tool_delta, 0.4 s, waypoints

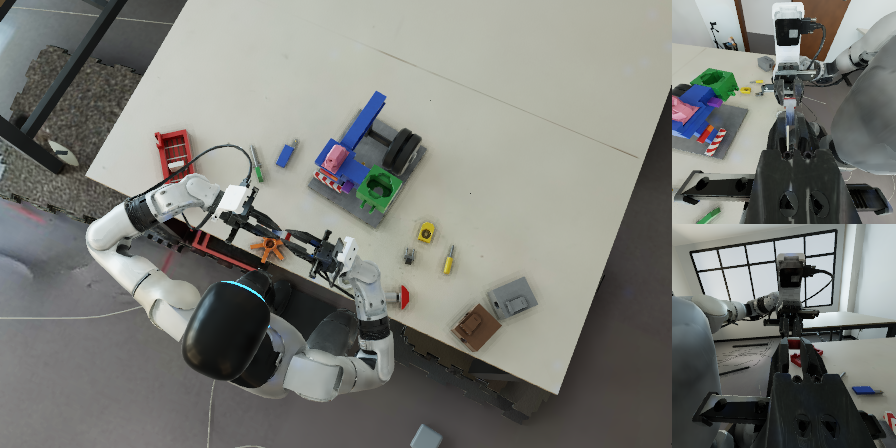R -91 1159 248, -87 -30 39, 38 12 92, 16. L -117 1162 258, 87 31 -39, -37 -13 -92, 10. Camera 1398, 0 97 23, 100 0 0

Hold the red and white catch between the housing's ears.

R500499501499500500484 L500500500500500500511
